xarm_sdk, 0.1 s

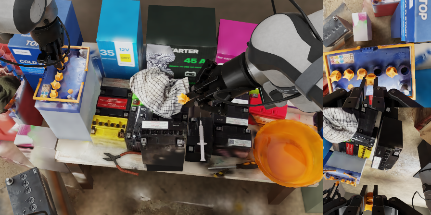R 429 -50 349, -1 71 -71, -98 -15 -14, 14. L 612 299 252, -2 0 -100, 98 -19 -2, 15. Camera 11 10 1049, 49 1 -87, 0 -100 -1
right.set_servo_cartesian([428.9, -49.6, 348.7, -168.9, 43.8, -73.6])
right.set_gripper_position(135)
left.set_servo_cartesian([611.8, 299.1, 251.7, -178.6, 0.4, 79.2])
left.set_gripper_position(147)

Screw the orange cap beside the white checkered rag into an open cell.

right.set_servo_cartesian([431.4, -38.3, 357.1, -175.3, 46.1, -83.1])
right.set_gripper_position(0)
left.set_servo_cartesian([623.8, 302.0, 239.5, -180.2, 0.1, 79.7])
left.set_gripper_position(3)
